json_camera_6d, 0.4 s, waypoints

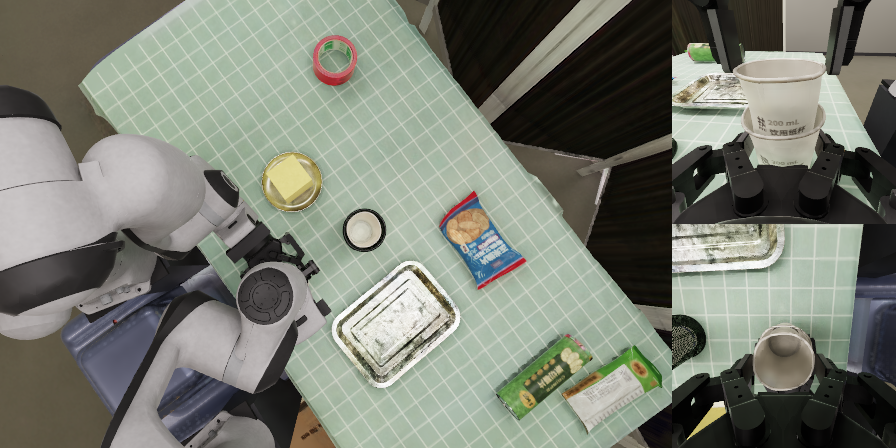R -91 122 892, -1 10 100, -80 59 -7, 64. L -95 128 975, 62 73 28, -75 66 -5, 62. Camera 1036, 0 -8 -100
{"right": {"position": [-0.091, 0.122, 0.892], "rotation": [0.595, 0.801, -0.072, -0.804, 0.591, -0.065], "gripper": 0.064}, "left": {"position": [-0.095, 0.128, 0.975], "rotation": [0.225, 0.178, -0.958, -0.751, 0.658, -0.054], "gripper": 0.062}}

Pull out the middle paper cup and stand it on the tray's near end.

{"right": {"position": [-0.092, 0.117, 0.829], "rotation": [0.595, 0.801, -0.073, -0.804, 0.592, -0.057], "gripper": 0.064}, "left": {"position": [-0.095, 0.128, 0.975], "rotation": [0.226, 0.178, -0.958, -0.751, 0.658, -0.055], "gripper": 0.061}}
